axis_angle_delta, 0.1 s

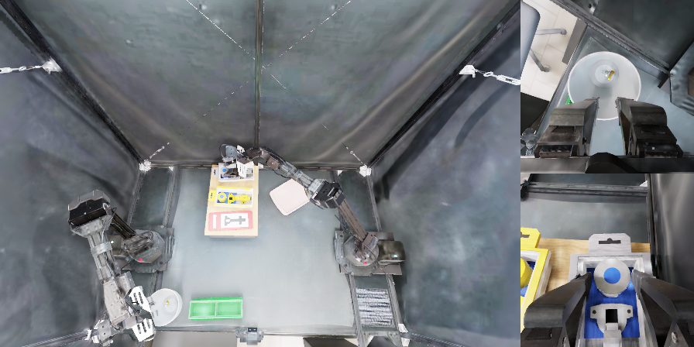R 336 142 158, -8 78 -62, 100 9 -1, 39. L -226 350 173, 2 1 -100, 87 50 2, 19. Camera -164 1 1135, 44 -2 -90, 1 -100 3

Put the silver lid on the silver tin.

right position: -0.1 0.1 -0.1; rotation: -0.83 0.41 0.38 0.3; gripper: 0.0
left position: 0.0 0.0 0.0; gripper: 2.0
